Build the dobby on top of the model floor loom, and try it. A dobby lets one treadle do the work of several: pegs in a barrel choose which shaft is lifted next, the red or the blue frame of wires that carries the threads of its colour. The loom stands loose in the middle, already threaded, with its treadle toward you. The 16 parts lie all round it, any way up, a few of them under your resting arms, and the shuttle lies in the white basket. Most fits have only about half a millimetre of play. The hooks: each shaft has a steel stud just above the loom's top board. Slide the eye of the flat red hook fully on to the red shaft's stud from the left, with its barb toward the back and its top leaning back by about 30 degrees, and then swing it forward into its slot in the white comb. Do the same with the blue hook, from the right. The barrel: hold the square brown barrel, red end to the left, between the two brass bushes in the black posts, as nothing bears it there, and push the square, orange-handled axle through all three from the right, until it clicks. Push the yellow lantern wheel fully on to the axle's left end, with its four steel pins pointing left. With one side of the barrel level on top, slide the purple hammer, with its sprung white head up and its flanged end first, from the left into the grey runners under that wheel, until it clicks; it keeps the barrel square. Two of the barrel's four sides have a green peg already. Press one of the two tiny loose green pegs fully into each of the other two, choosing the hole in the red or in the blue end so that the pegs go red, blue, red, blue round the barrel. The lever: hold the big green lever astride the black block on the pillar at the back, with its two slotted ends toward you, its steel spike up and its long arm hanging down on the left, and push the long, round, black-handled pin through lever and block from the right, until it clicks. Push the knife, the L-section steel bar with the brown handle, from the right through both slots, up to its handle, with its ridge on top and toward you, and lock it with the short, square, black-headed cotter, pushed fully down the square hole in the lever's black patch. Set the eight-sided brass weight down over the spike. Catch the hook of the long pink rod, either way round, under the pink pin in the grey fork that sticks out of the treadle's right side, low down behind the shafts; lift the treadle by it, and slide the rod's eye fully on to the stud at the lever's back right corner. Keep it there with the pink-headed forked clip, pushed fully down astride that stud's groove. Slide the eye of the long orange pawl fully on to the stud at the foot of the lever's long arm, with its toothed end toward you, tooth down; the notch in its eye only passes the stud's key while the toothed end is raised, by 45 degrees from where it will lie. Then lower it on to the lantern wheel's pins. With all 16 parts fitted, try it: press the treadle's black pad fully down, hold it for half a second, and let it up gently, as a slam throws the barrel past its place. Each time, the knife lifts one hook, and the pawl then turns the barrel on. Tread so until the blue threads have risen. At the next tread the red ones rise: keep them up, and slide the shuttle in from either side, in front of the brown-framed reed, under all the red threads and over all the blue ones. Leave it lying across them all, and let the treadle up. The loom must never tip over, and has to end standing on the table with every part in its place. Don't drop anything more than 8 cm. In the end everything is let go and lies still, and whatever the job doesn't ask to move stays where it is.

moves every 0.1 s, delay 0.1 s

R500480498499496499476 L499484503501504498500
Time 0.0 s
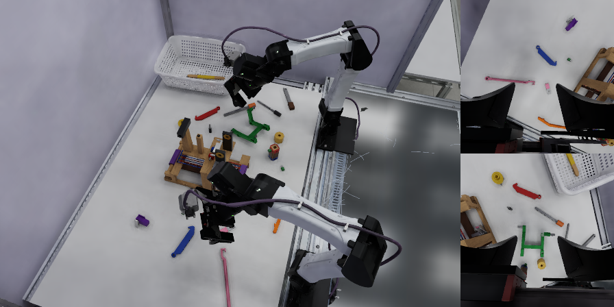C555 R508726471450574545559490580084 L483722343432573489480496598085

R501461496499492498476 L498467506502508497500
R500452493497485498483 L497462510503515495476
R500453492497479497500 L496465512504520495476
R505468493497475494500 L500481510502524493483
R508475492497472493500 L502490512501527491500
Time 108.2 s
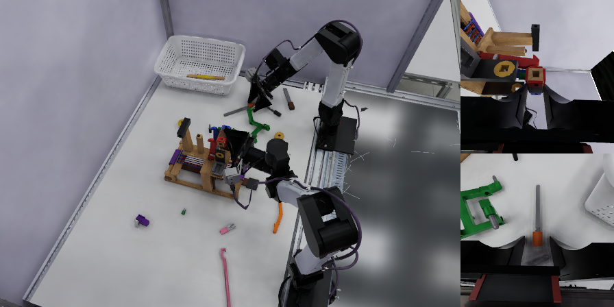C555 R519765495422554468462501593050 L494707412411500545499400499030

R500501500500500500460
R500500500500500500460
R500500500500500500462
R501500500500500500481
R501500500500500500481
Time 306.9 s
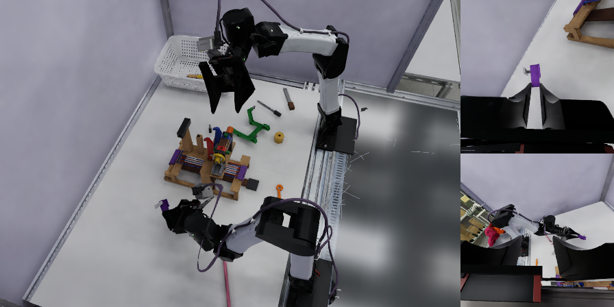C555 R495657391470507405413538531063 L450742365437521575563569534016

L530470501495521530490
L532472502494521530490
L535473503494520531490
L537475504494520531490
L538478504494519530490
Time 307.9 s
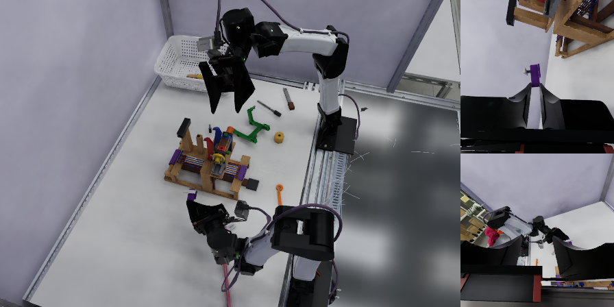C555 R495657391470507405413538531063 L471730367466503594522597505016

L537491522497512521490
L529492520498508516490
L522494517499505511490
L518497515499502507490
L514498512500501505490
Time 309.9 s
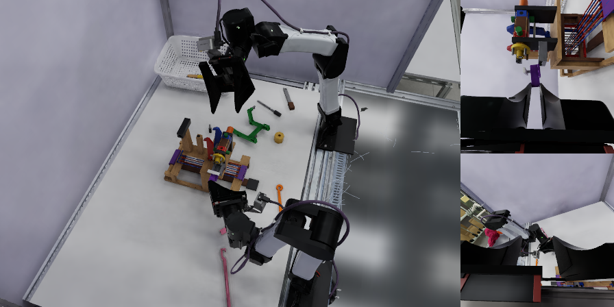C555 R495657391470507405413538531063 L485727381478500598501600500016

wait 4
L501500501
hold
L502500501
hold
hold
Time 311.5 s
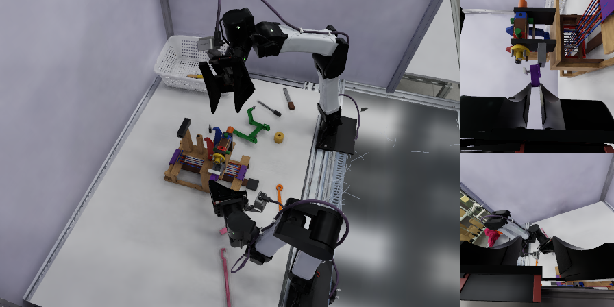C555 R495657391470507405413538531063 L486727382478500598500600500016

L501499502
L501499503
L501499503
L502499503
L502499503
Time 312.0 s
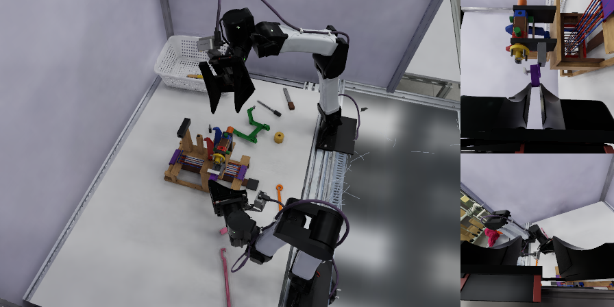C555 R495657391470507405413538531063 L485727382477500597500600500016

L502499503
L503499504
L503499504
L503499504
L500500500500500500490
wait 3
L500500499
L500500497
L500500496
L500499495
L501499496500502500490
L502499497500504500490
L502499497500504500490
L501499498500503500490
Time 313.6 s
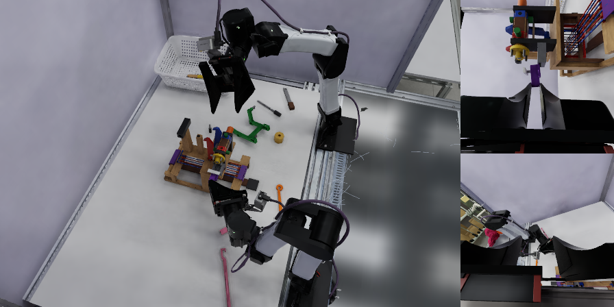C555 R495657391470507405413538531063 L485727382477500597501600500016

L500499498
L500499498
L499499498
L499499498
L498498499
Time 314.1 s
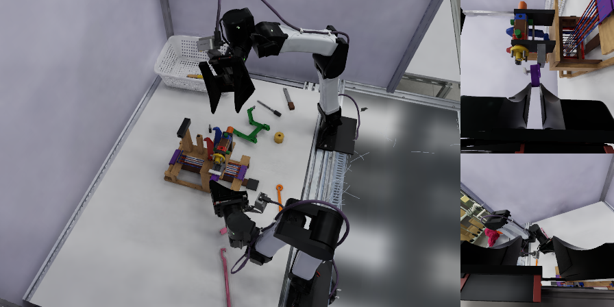C555 R495657391470507405413538531063 L486728382480500598501600500016

L497498499
L497498499
L497497499
L497497500
L498497500
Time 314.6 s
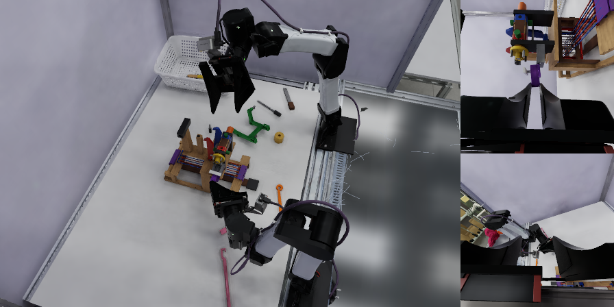C555 R495657391470507405413538531063 L486728382480501598502600500016

L498497500
L499498500
hold
hold
hold
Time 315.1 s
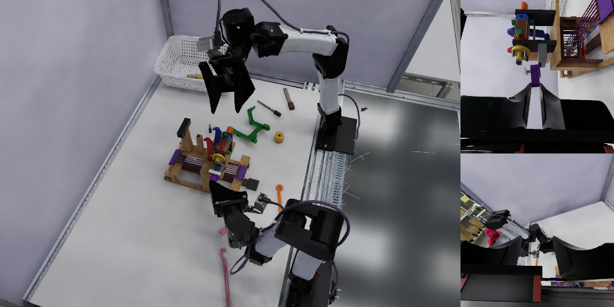C555 R495657391470507405413538531063 L486727382480500598501600500016

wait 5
R505504514501501496500
R509508528501502493500
R512510532502502491500
R516516521502503486500
R519520504502503482500
R520532489503503477500
R515540483504506474500
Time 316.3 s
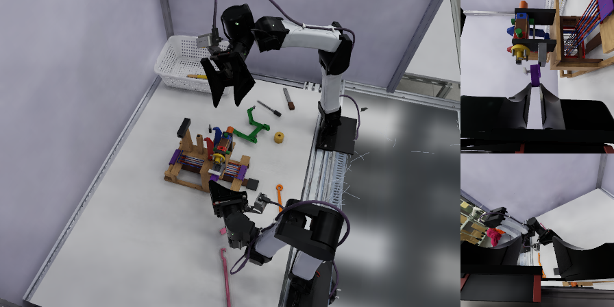C555 R496662400465514407420548537063 L486727382480500598501600500016

R513544479506508473500
R513544479507510473500
R514542480508511474500
R514543481509511475500
R511533487507509481500
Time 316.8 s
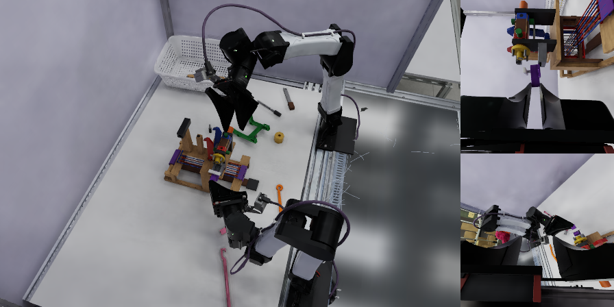C555 R500678391465531412441566546064 L486727382480500598501600500016

R511535488508510482500
R512539487509510482500
R512535488509509484500
R515537487510509484500
R513536489510509485500
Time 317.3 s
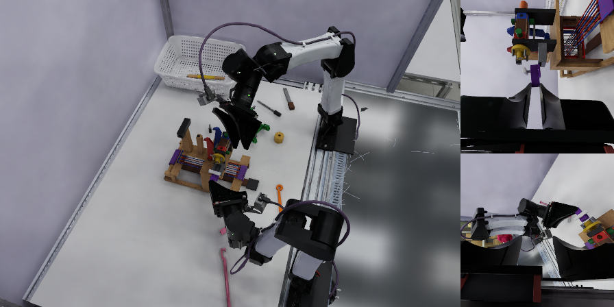C555 R505690386465546418460571558064 L486727382480500598501600500016

R513539490511509484500
R510531494508507488500
R509529495508506489500
R508529497508506490500
R509527496508505491500
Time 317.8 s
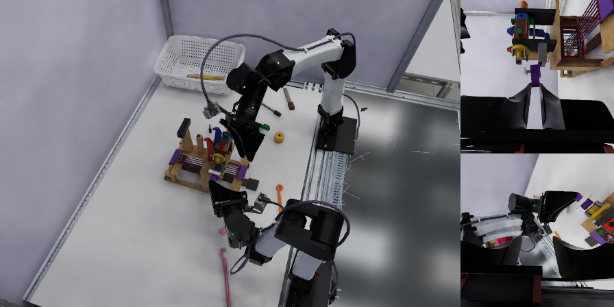C555 R508697383465557426473570566064 L486727382480500598501600500016

R509527495507504491500
R508525496506504492500
R507524497506503492500
R507523497506503493500
R508522496506503493500
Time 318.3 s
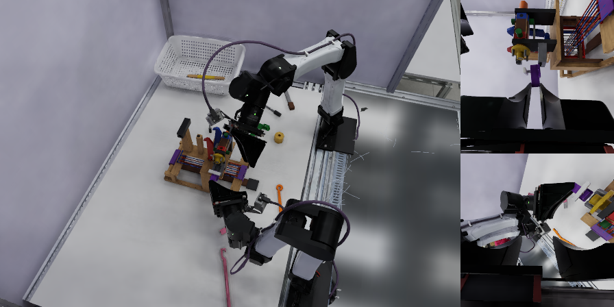C555 R511702382465563430479568571064 L486727382480500598501600500016

R508522496505503493500
R507519497505502494500
R505517499504501495500
R503514499503501496500
R503512499503500496500
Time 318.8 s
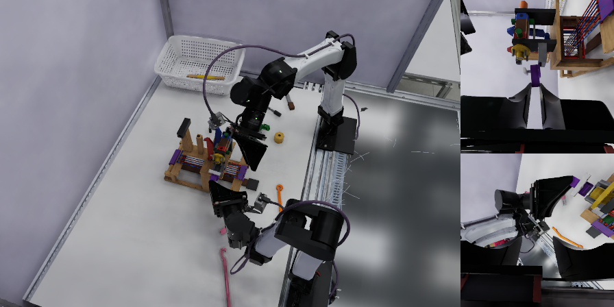C555 R512705381466566433483566573064 L486727382480500598501600500016

R503512499503500496500
R503512499503500497500
R503510498502500497500
R503505499
R502503499
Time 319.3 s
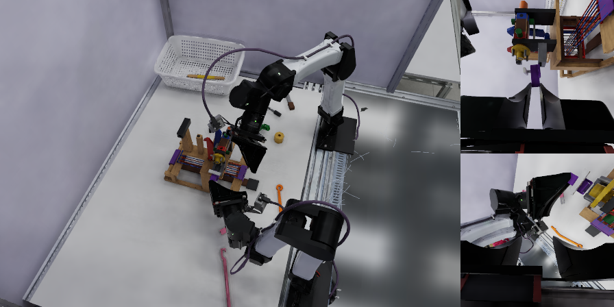C555 R512707381467568434485565574064 L486727382480500598501600500016

R501503500
R501503500
hold
hold
hold
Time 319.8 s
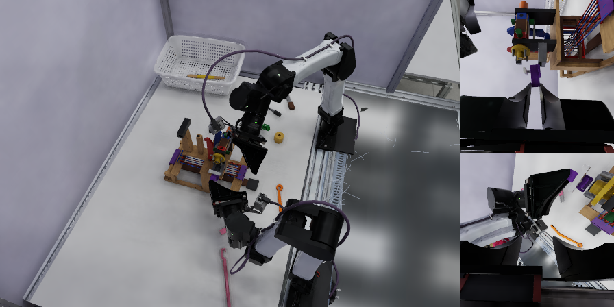C555 R513708381468569435486565575064 L486727382480500598501600500016

R499498500
R499498500
R499498500
R499498500
R499498500
R499498500
R499498500
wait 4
R500498500 L500500501
L501500502499499500490
L501500502499498501490
L501500502499497501490
L501502502499496501490
L500504502498496500490
L500505500498497499490
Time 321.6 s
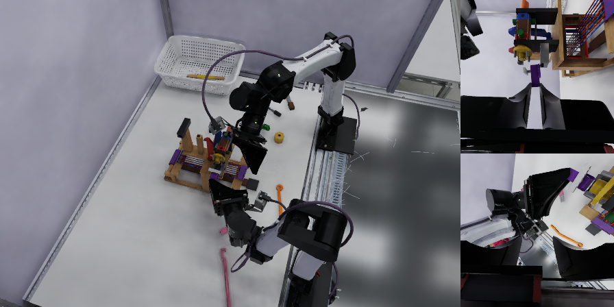C555 R513708381468569435486565575064 L486726382478500598498600500016

L501505499499498498490
L501506499
L501506500
L502506500
L503506500
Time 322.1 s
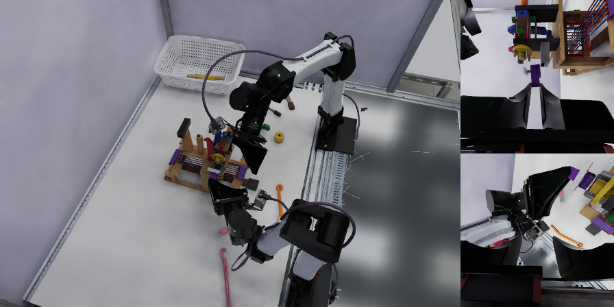C555 R513708381468569435486565575064 L485726382476500597498600499016

L502506500
L502505500
L501503500
L501503500
L501502500
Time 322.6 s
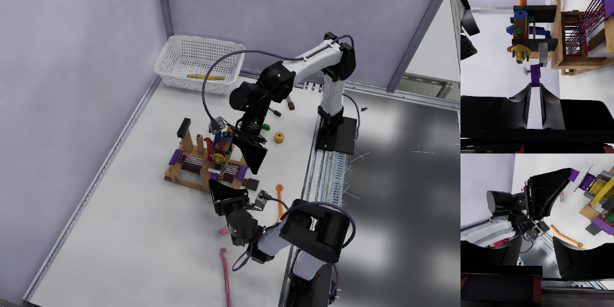C555 R513708381468569435486565575064 L486726382475501597499600499016

L501502500
hold
hold
L500499501
hold
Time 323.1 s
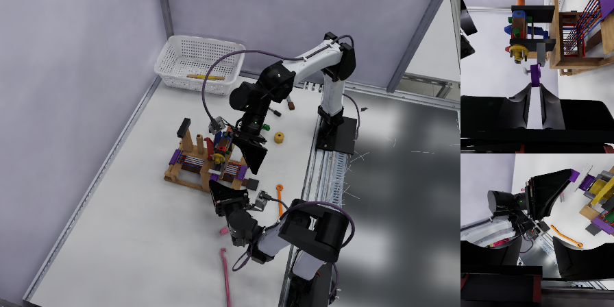C555 R513708381468569435486565575064 L486727382475502597500600498016

L500498502
L500498502
L500498502
L500498502
L500498502
L500498502
L500498502
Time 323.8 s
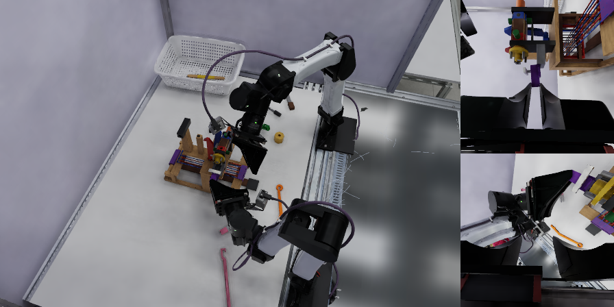C555 R513708381468569435486565575064 L486728383475502597500600498016

L500498502
L500498502
L500498502
L500498502
L500497503
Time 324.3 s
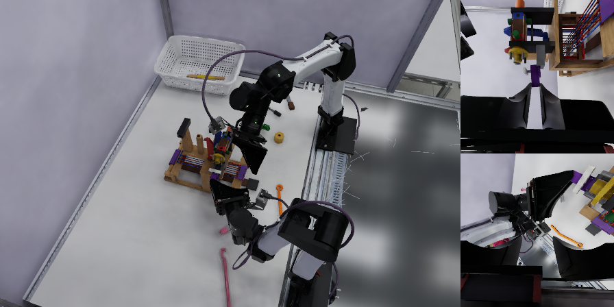C555 R513708381468569435486565575064 L486728383475502597500600498016

L500497503
L500497503
L500497502
L499497501
L500497501
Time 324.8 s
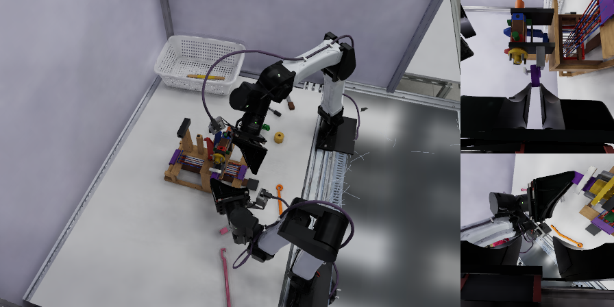C555 R513708381468569435486565575064 L486728384475502597500600498016

L500497501
L499497501
L499497501
L499497501
L500497501
L500497501
L499498501
L500497501
L500497501
L500498501
L500498500
L500498500
L500498500
L500498500
L500498500
L500498500
L500498500
L500498500
L500498500
L500498500
hold
L500498500
L500498501
L501498502
L501499503
L501499504500500501490
L501499504
L502499505
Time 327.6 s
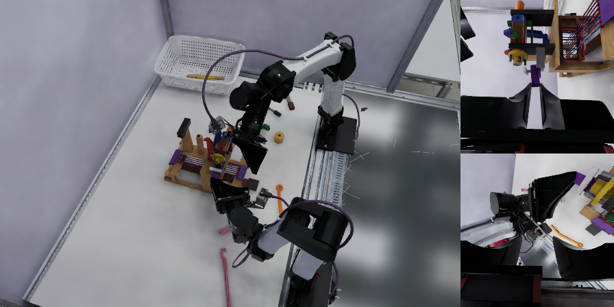C555 R513708381468569435486565575064 L486728384475502597500600498016

L502499505
L502500506
L502500506
L502500506
L502500505
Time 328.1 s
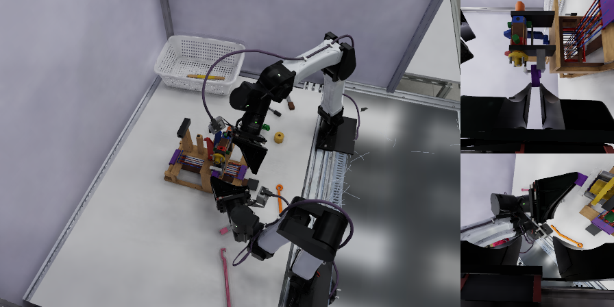C555 R513708381468569435486565575064 L487728385475501597500600498016

L502500506
L502500506
L500500500
L500500500
L499501498
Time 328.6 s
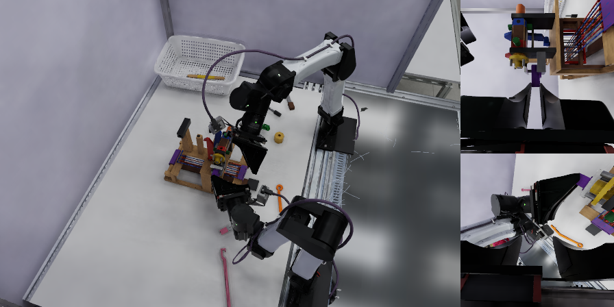C555 R513708381468569435486565575064 L487727386475501597499600499016

hold
L500501498499499500490
L499502498
L499502497
L498502497
L499502498
L499502498
L499502498
L499502498
L499502498
L499502498
L499502498
L499502498
L499502498
L499502498
L500502498
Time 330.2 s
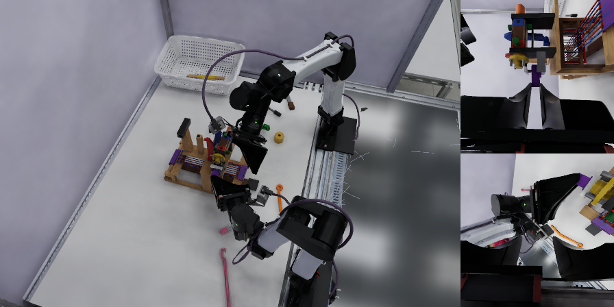C555 R513708381468568435486565575064 L487727386475501597499600498016

L500502499
L500502499
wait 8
L502502501499500500490
L502502501
L501502501
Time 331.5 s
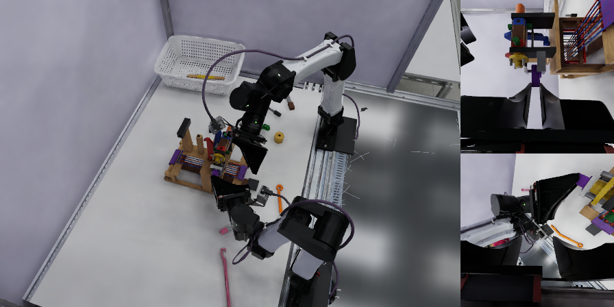C555 R513708381468568435486565575064 L487727386475502597499600498016

L501503501
L501503502
L501503502
L501503501
L501503501
L501503501
L501503502
L501503502
L501503502
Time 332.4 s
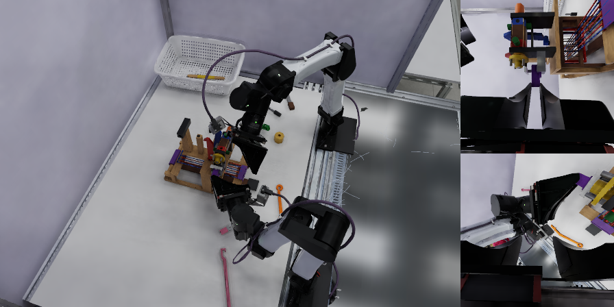C555 R513708381468568435486565575064 L487727386474502597498600498016

L501503503
L501503503
L501503503
L501503503
L501502503
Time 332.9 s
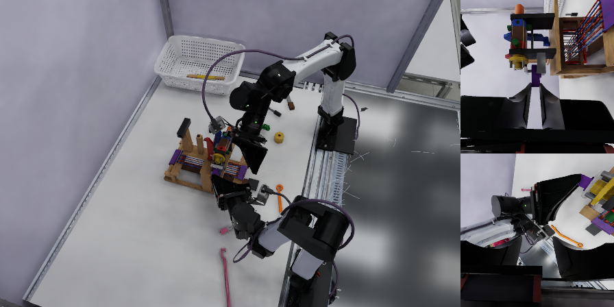C555 R513708381468568435486565575064 L487727387474502597498600498016

L501503504
L501503504
L501503505
L500500500500500500490
hold
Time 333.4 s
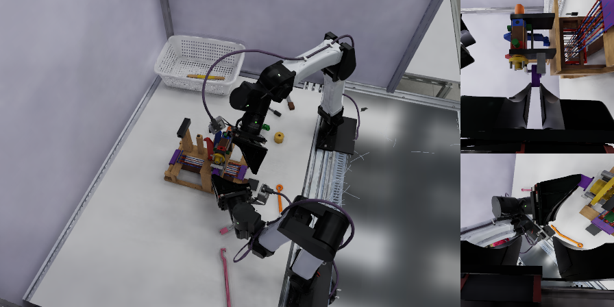C555 R513708381468568435486565575064 L487727387473502596498600498016

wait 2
L500501500
L499502499
L499502499500501499490
L499503499
L499503500
L499503500
L499503500
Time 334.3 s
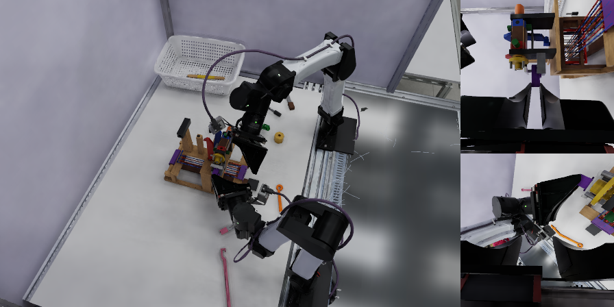C555 R513708381468568435486565575064 L487727387473501596497600498016

L499503500
L499503500
L499503500
L499503500
L499503500
L500503500
L500503500
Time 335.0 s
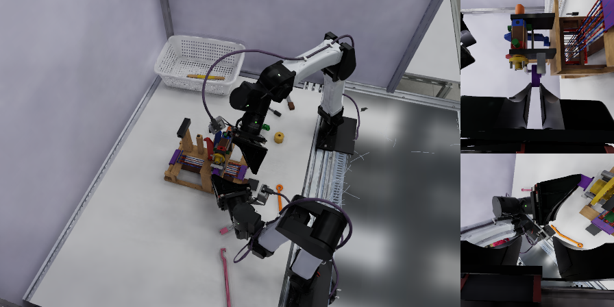C555 R513708381468568435486565575064 L487727387474501596497600498016

L500503500
L500503500
L500503500
L500503500
L500503500
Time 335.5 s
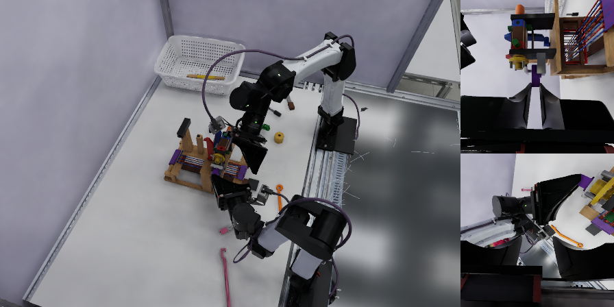C555 R513708381468568435486565575064 L487727387474501597497600498016

L500502500
L500502500
L500502500
L500502500
L500502500
L500502500
L500502500
L500502500
L500502500
L500502500
L500502501
L501502501499500498490
L501502501
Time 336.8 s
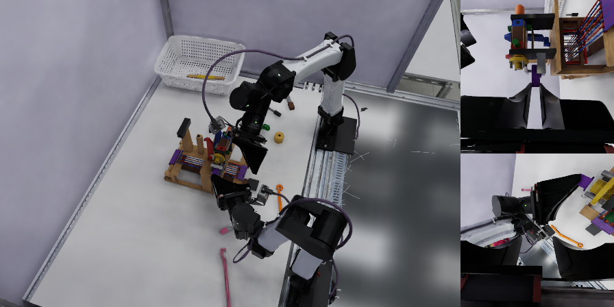C555 R513708381468568435486565575064 L487727387474501597497600498016

L501502501
L501501501
L501501501
hold
L500501501
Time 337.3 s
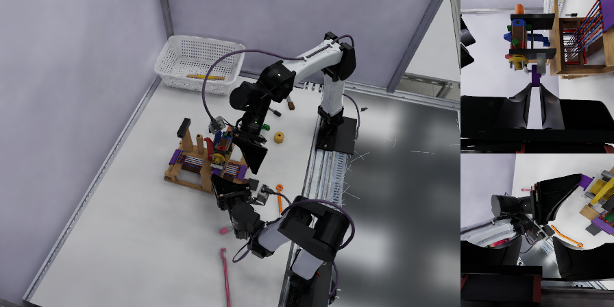C555 R513708381468568435486565575064 L487727387474502597498600498016

L501500501
hold
L501500502
hold
L501500502
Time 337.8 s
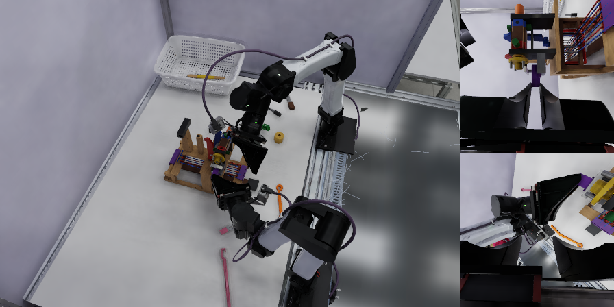C555 R513708381468568435486565575064 L487727387474502597499600497016

L501499502
L501499502
L501499503
L501499503
L501499503
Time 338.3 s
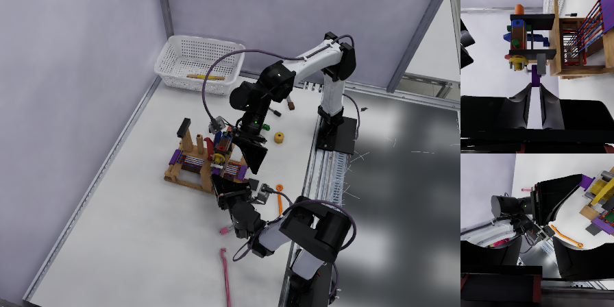C555 R513708381468568435486565575064 L487727387474502596499600497016

L501499503
L501499503
L501499504
L501499504
L501499504
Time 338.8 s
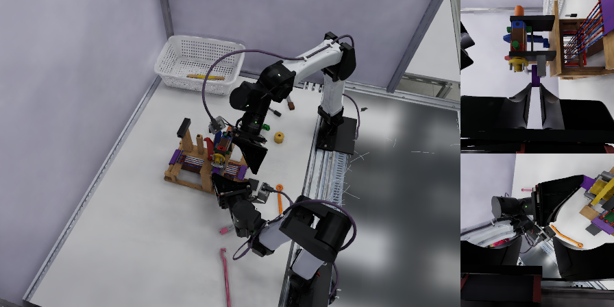C555 R513708381468568435486565575064 L488727388474503596499600497016

L501500504
L501499504
L501499503
L500499503
L501500503
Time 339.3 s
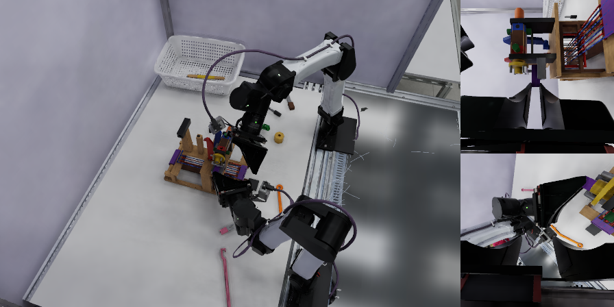C555 R513708381468568435486565575064 L488727389474503596499600497016

L501500503
L501499503
L501499503
L501499503
L501500503
L501500503
L501499503
L501499503
L501500503
L501499503
L500499501
L499499499
L499499499501501501525
L499499499501501501525
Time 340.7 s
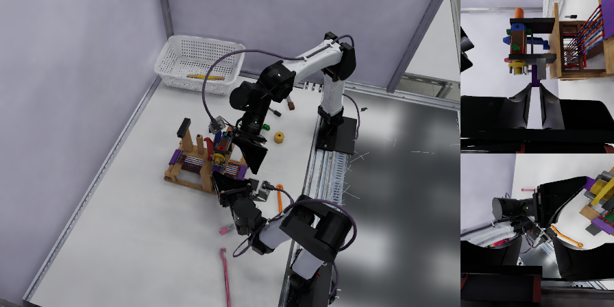C555 R513708381468568435486565575064 L488727389473503596499600497016

L499499499501501501523
L499491499503501504500
L499489500503501505500
L500488500503501505500
L500488500503501505500
L500489500503501505500
L500489500503501505500
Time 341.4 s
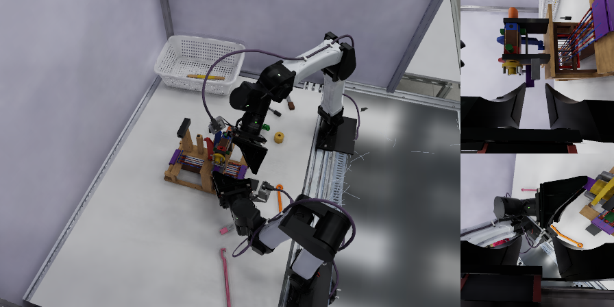C555 R513708381468568435486565575064 L488730390474506596503600495039

L498489494503500505500
L496490490502499505500
L495493487501499503500
L499495490
L501495491
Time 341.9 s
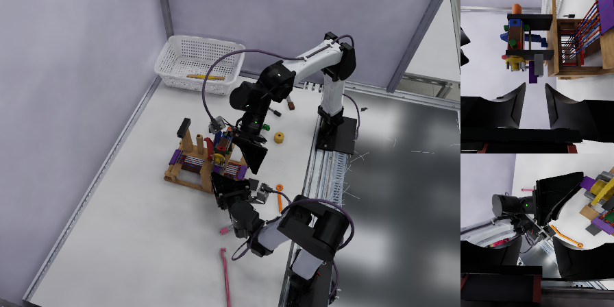C555 R513708381468568435486565575064 L487728388474504597501600497039

L502495491
L501497489
L501498488
L502500490
L503499493
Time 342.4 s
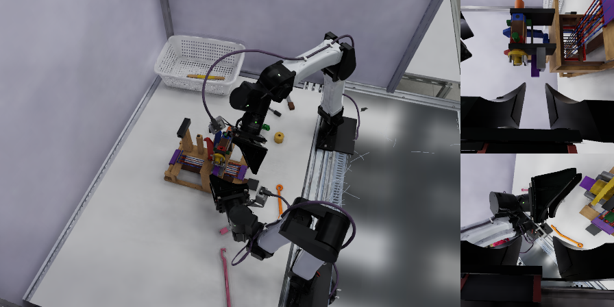C555 R513708381468568435486565575064 L486727385474502597500600498039

L504500495
L504500496
L503500496
L502500496
L502501496
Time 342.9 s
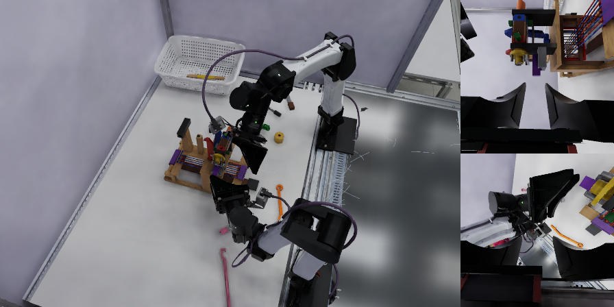C555 R513708381468568435486565575064 L486727384475502597500600498039

L501501497
L500501498
hold
hold
hold
